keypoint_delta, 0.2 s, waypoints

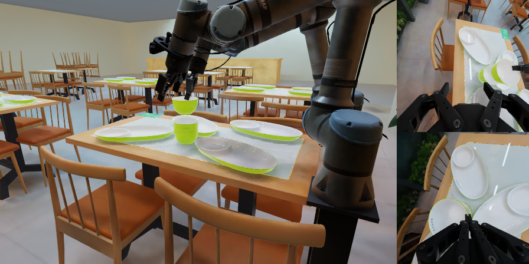R -50 182 1084, -32 94 -13, 15 18 97, 2. L -106 137 839, -32 87 39, 47 -21 86, 87. Camera 382, 0 31 95, 100 0 0

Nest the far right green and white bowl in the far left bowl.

R500518501502500504501498495 L500500500502499504498501496
